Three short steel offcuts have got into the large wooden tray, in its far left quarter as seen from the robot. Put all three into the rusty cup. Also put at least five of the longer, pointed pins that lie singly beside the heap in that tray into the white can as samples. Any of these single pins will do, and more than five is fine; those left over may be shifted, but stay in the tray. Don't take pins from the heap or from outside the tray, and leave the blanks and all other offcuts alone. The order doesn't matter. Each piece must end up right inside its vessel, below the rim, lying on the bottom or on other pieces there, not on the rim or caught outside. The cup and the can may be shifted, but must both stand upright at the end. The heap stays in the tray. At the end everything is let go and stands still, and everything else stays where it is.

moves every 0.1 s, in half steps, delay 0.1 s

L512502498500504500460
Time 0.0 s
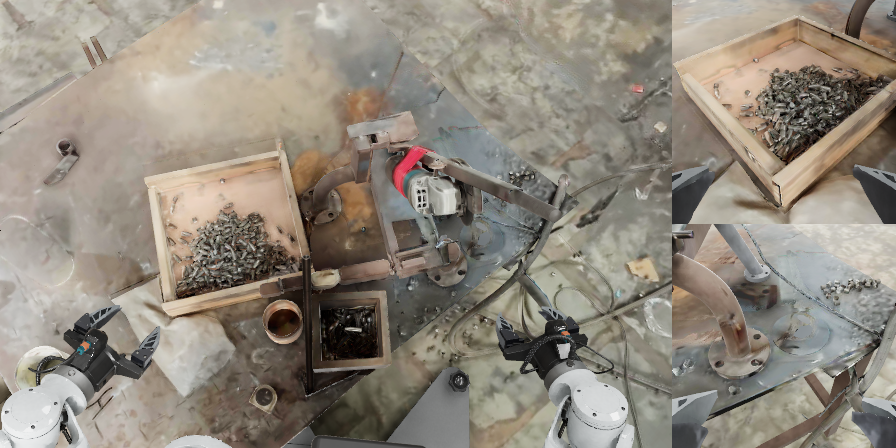C567 R596775320484559579598503518079e577760201 L418772316535556575589504455079e437749200

L523502495498506500460
L532502495498508502460
L531504493498508502471
L531504493498508500483
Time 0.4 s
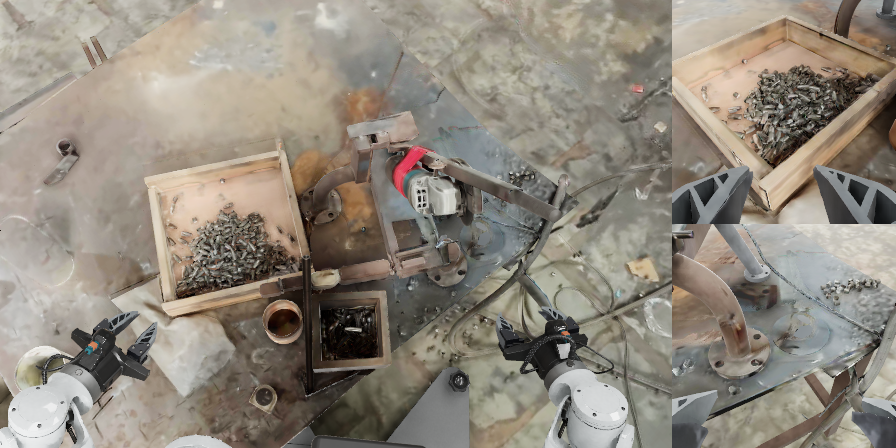C567 R596775320484559579598503518079e577760201 L423772315538557573587504452029e437748200

L529504494496508501494
L522504495498506502500
L523504495498506502500
L527504494498508500500
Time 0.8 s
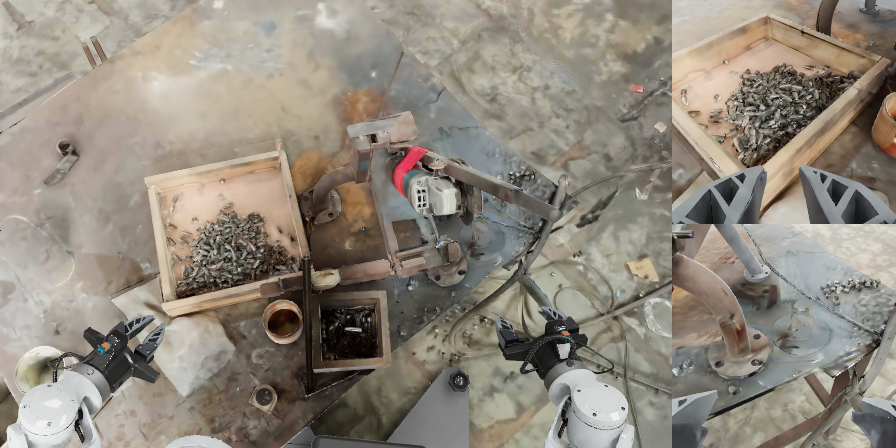C567 R596775320484559579598503518079e577760201 L428773314541558570585504447018e437748199

L530504496498510500500
L530506496497510503500
L520504496498506502500e490488492
L522502495498506500500
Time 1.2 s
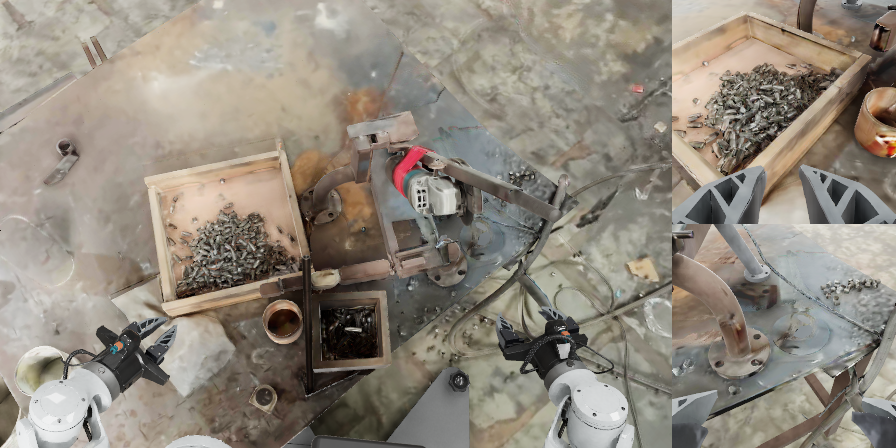C567 R596775320484559579598503518079e577760201 L433774313544560567582505443018e437747198

L525504495498508500500
L532504495498508502500
L532506495497508503500
L520504496498506500500
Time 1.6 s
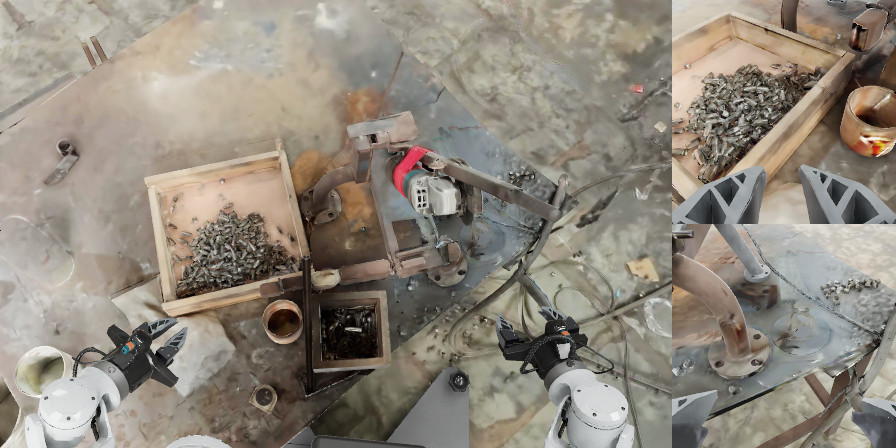C567 R596775320484559579598503518079e577760201 L438774312547561564579505439018e436745197

L518504496498506500500
L524506497498508502500
L532508495497510503500
L532508495497510503500
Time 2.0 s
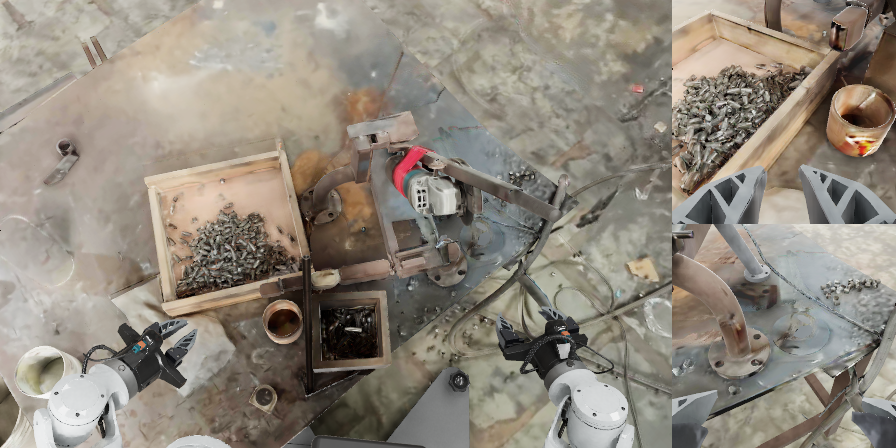C567 R596775320484559579598503518079e577760201 L443775312549562561576505435018e435745197

L530508496498510502500
L530508496498510502500
L530506496498510502500
L522504497498508500500
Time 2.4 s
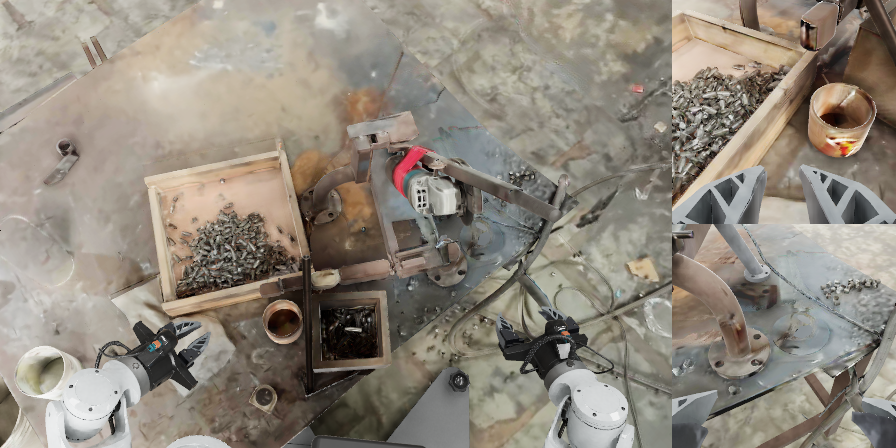C567 R596775320484559579598503518079e577760201 L449777311552564557571505430018e433744198

L522506497498508500500
L526510499497510503500
L530510498497512503500
L530508498498512502500
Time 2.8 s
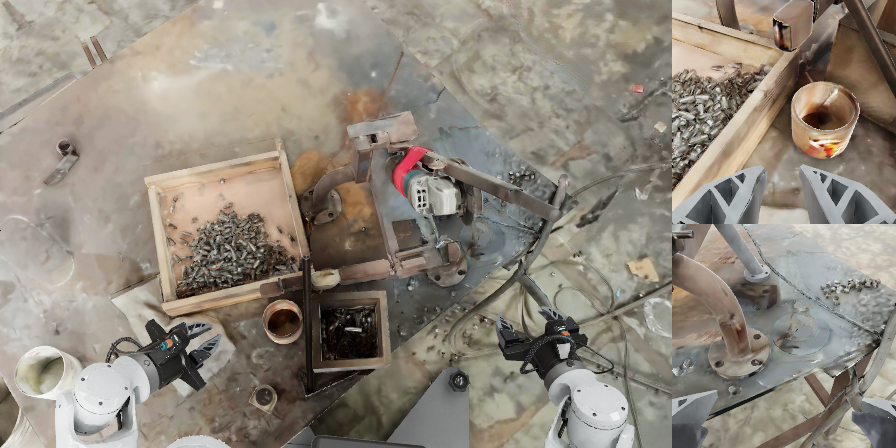C567 R596775320484559579598503518079e577760201 L454778310555566552566504425018e431744199

L528508498498510502500
L531508500498512502500
L525508501498510500500
L524510499498510500500
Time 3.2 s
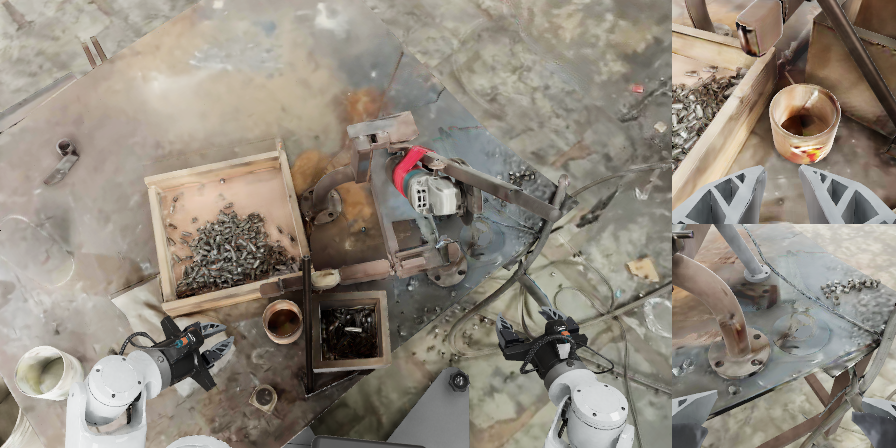C567 R596775320484559579598503518079e577760201 L460780310558567547560504420018e428744201

L524512499497510503500
L527512500497512503500
L527512500497512503500
L527514500497512503500
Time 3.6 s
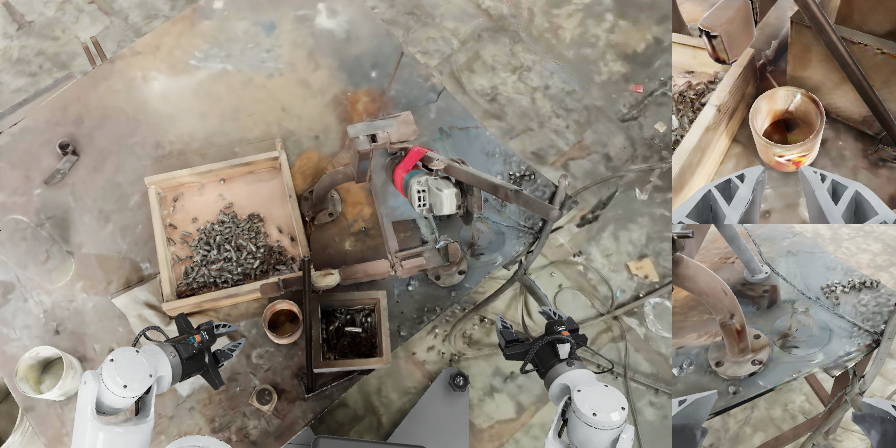C567 R596775320484559579598503518079e577760201 L465782310560569541554503416018e425744204

L527512500498512502500
L525514501498512502500
L521516502497512503500
L519514504498510502500
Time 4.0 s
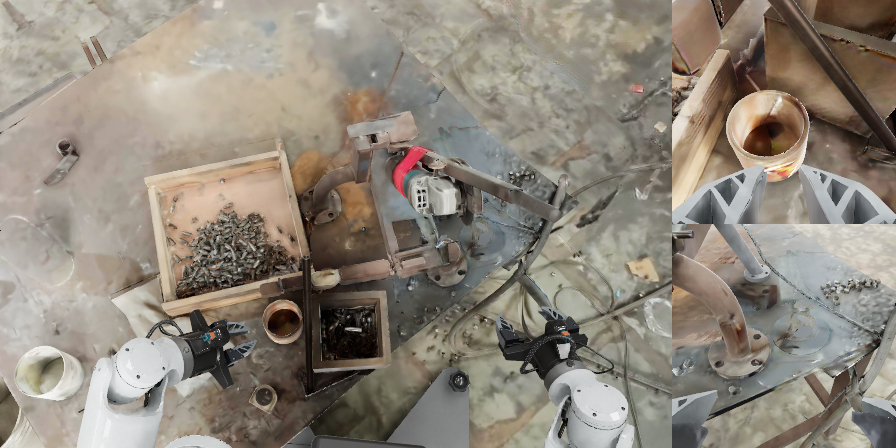C567 R596775320484559579598503518079e577760201 L470785310562571534546503411018e421744208

L517512503498510502500
L516512501498508500500
L515510503498508500500
L513510501498508502500
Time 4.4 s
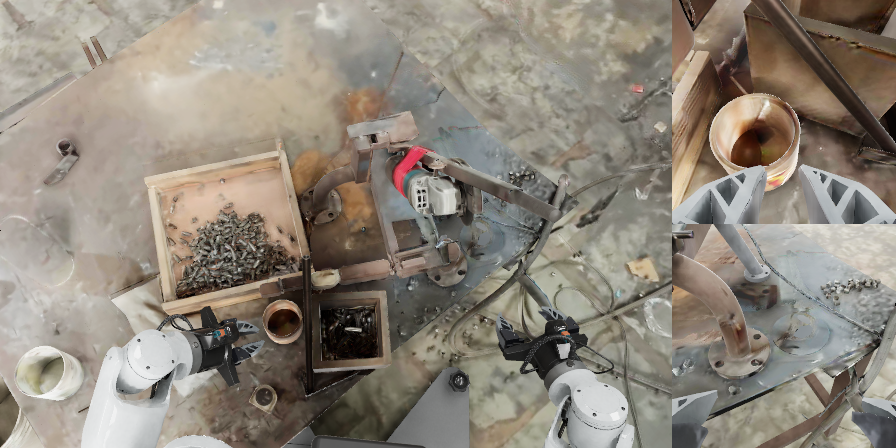C567 R596775320484559579598503518079e577760201 L473788310563572529540502409018e419745213

L511508502498508502500
L506506501
L505506503
L507506503498504500500
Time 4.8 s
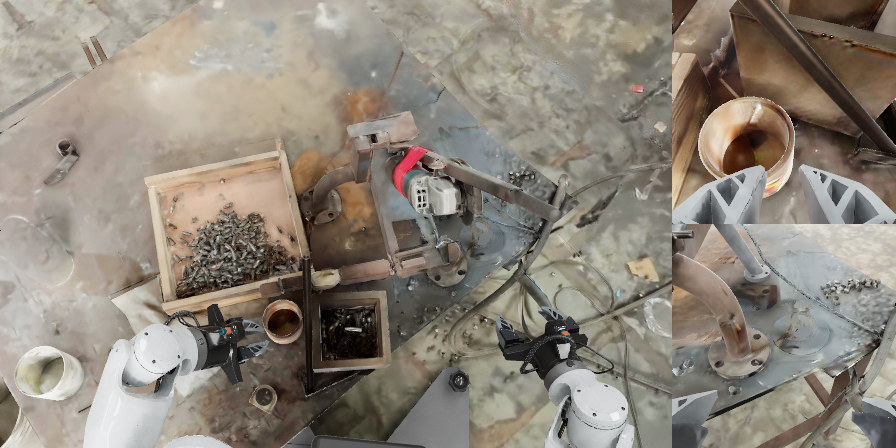C567 R596775320484559579598503518079e577760201 L475789310564572526537501407018e417745216

L507508503
L507506503498504502500
L506506501498504502500
L505506503500504502500
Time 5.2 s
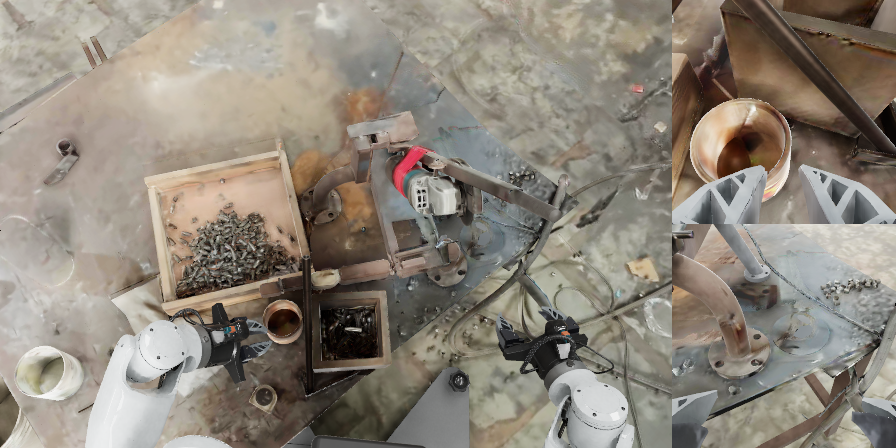C567 R596775320484559579598503518079e577760201 L477790310564573523534500406018e416745218

L504508501500504500500
L505506503500504500500
L505506503498504502500e487496515
L506506501498506502500e487494517
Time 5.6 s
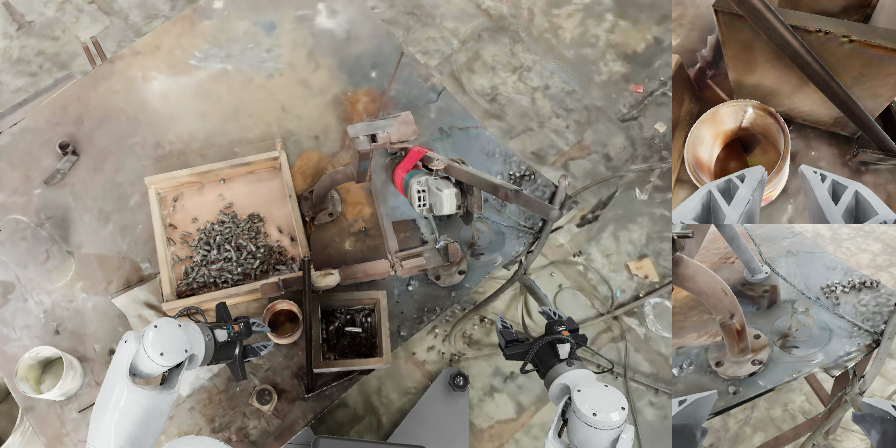C567 R596775320484559579598503518079e577760201 L478792310564574521531500405018e416746220

L506506501
L507506503500504500500
L505506503
L502504502500504500500
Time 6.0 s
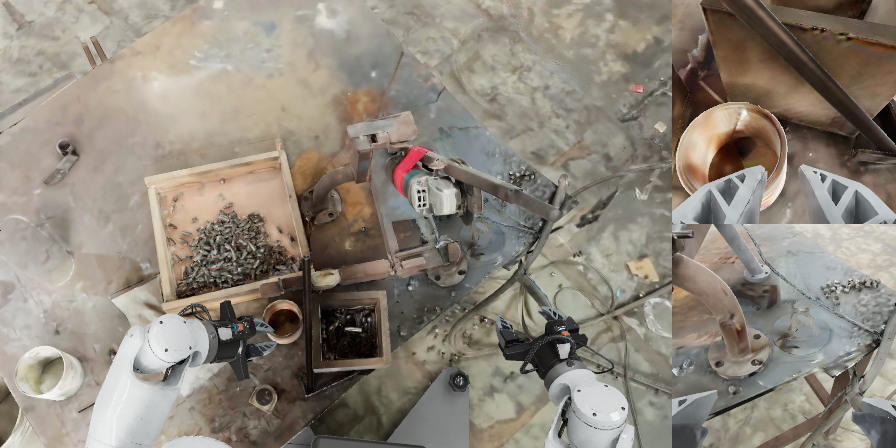C567 R596775320484559579598503518079e577760201 L479793311564574519528500404018e414745222

hold
hold
hold
hold
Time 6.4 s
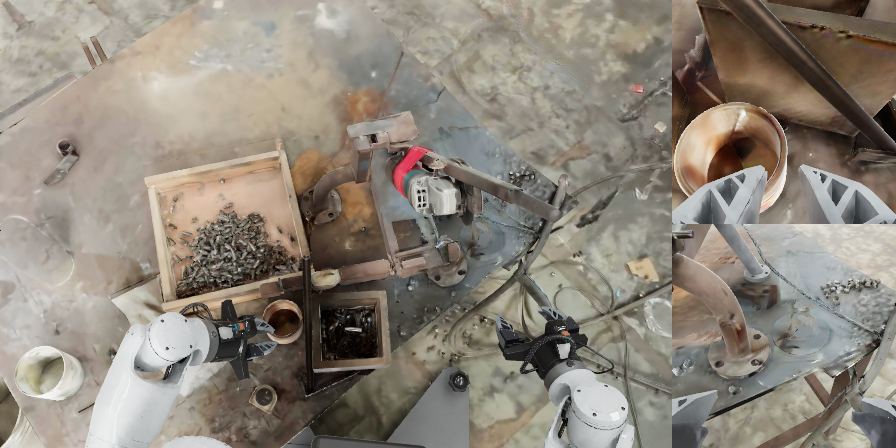C567 R596775320484559579598503518079e577760201 L479793311564574518527500404018e414746223

L509512504e506508507
L533540511498498500500e518524517
L554558515e529536522
L553548509500502498500e527532521
L528522504e514516509
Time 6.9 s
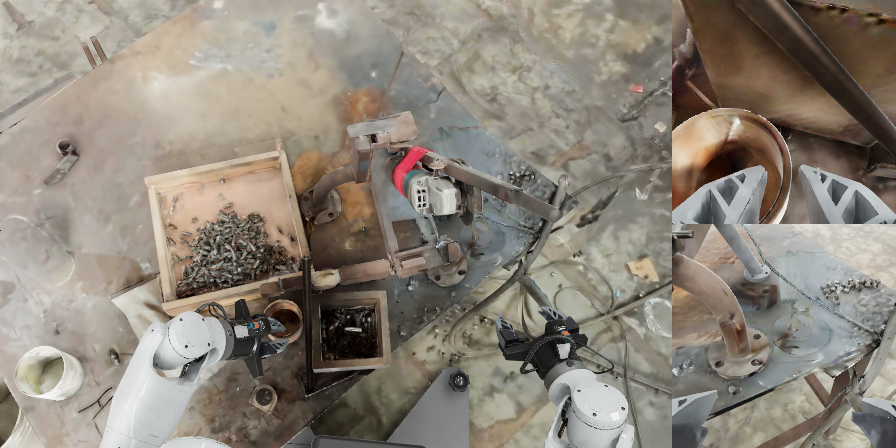C567 R596775320484559579598503518079e577760201 L486801313564575518528500404018e417749226

L507506503
hold
hold
hold
L500500502500498500482
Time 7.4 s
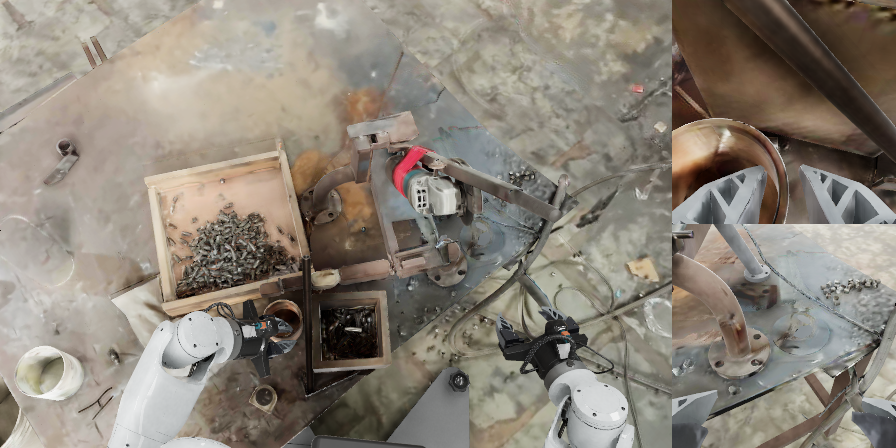C567 R596775320484559579598503518079e577760201 L488803313565574518527500404018e419751227

L500500500500500500482
L502500500500500500491
L502500500500500500492
L502500500500500500492
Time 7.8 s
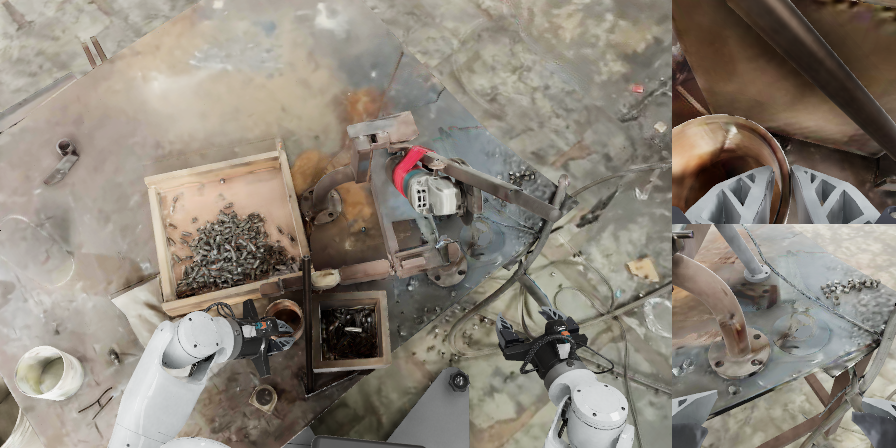C567 R596775320484559579598503518079e577760201 L488803313564574518527500404009e419751227

L499496496
L497494495
L497494497
L498494500
L498494502
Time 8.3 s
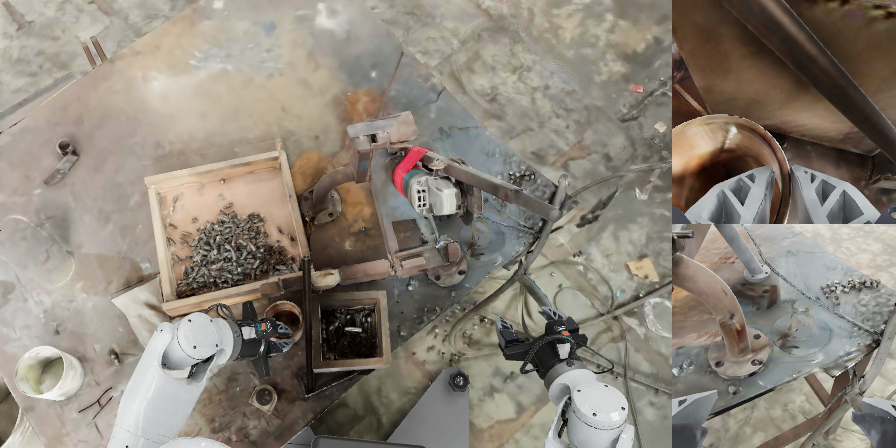C567 R596775320484559579598503518079e577760201 L488803313564575518527500404009e419751226

L500496502
hold
hold
L489498486e498492482
L459502453e498474441
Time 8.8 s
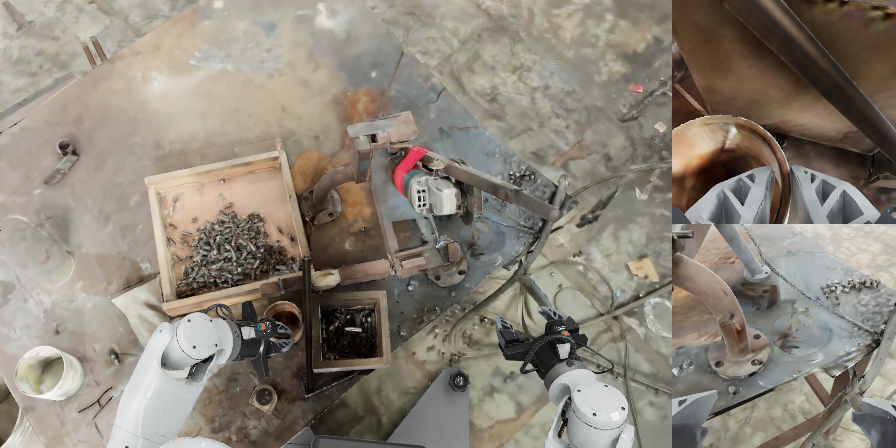C567 R596775320484559579598503518079e577760201 L487802312564574518527500404009e418750225

L436506428e498456413
L441506433e498458425
L468504466e500476461
L490502490
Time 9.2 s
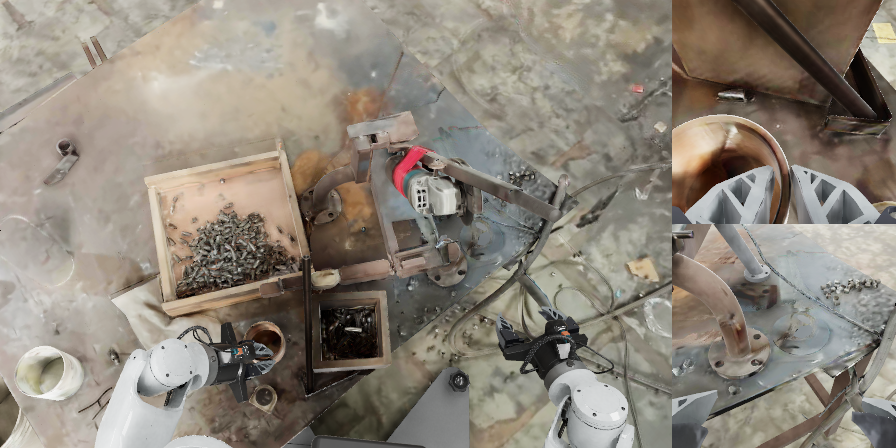C567 R596775320484559579598503518079e577760201 L478803301564574518527500404009e418744213

hold
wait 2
L500502498500500500514
L500504498500500500511
L489492496498500500508
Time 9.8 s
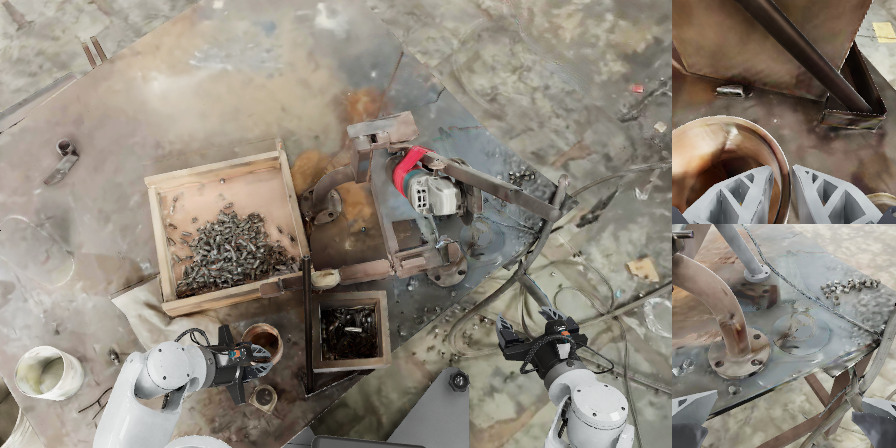C567 R596775320484559579598503518079e577760201 L477802301564574518527500404014e418743212

L478482492
L461460490
L452446488
L451436498
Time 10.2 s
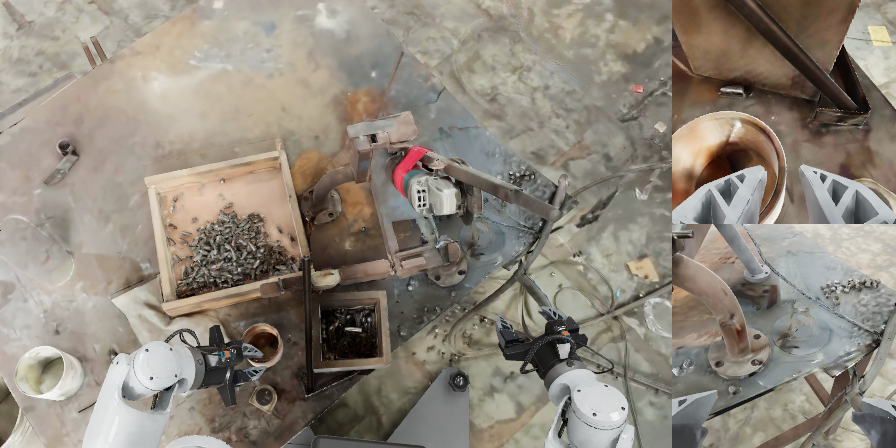C567 R596775320484559579598503518079e577760201 L473796299565574517527499404018e416741210

L454432506
L450436527e457464521
L448444544e447460540
L462474531
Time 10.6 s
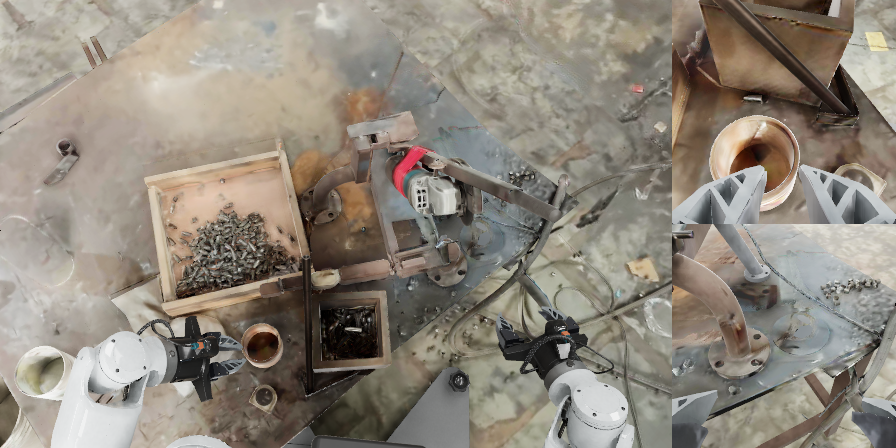C567 R596775320484559579598503518079e577760201 L464782302566573517527499404018e412736211

L484496512
L496502501
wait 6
L501500504502498500500e502502500
L505498515503496497500e500504502
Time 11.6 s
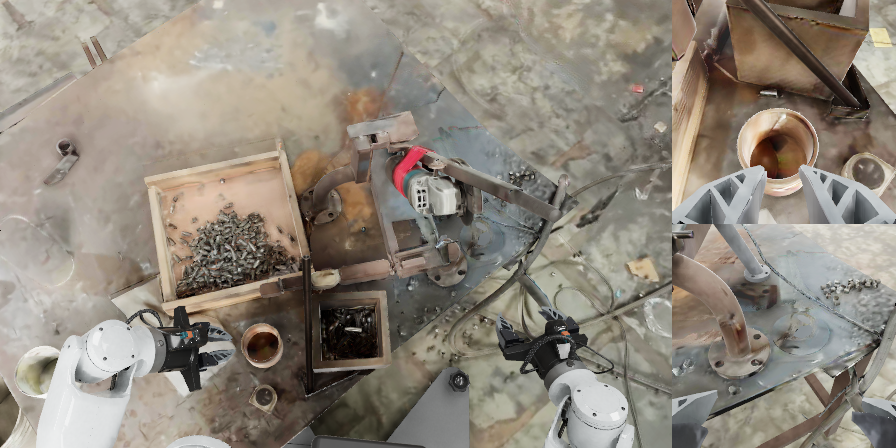C567 R596775320484559579598503518079e577760201 L461780304564574518527500404018e409733214

L508492529505492493500e501506506
L513486542506486489500e500510510
L514482556509482486500e501512514
L512478567510478481500e502514518
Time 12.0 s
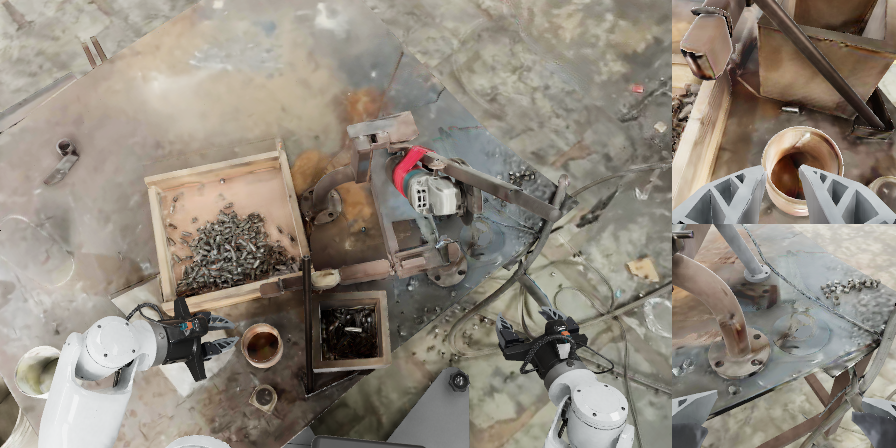C567 R596775320484559579598503518079e577760201 L462778312567570526535502406018e409735216

L510474578510474479500e503518522
L506474587508470480500e501520526
L501472592508468478500e500520531
L494472595505466476500e501520533
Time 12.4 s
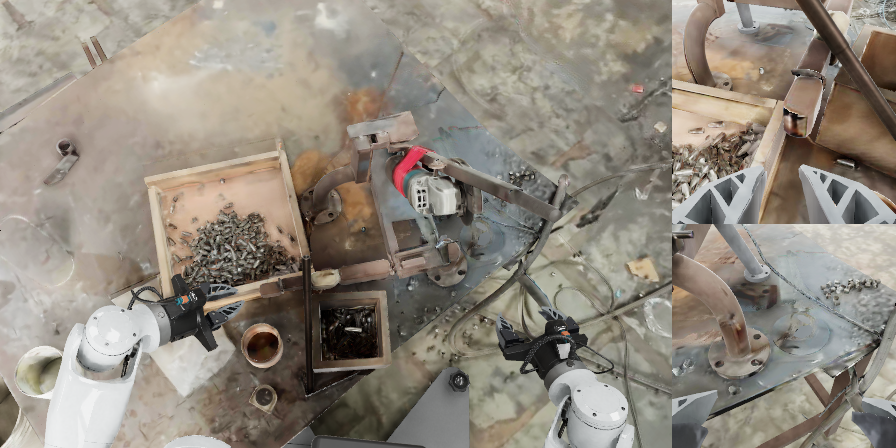C567 R596775320484559579598503518079e577760201 L464772328569557544553501415018e409738221

L486476597503462477500e502520536
L478480599501460477500e502518538
L473488594495460478500e502518540
L466496591492460481500e503518544
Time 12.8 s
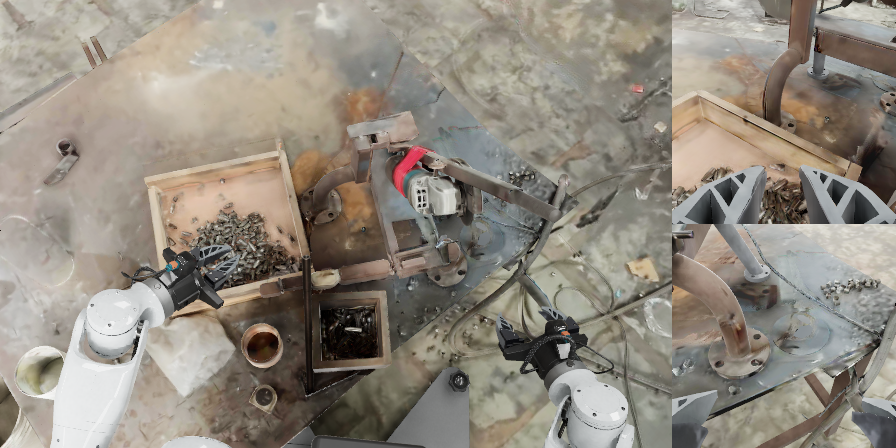C567 R596775320484559579598503518079e577760201 L460768348562545564575491434018e409742228

L463504586490460484500e503516544
L461516578486460484500e504512546
L461526568483462485500e504510546
L460532560479464490500e504508548
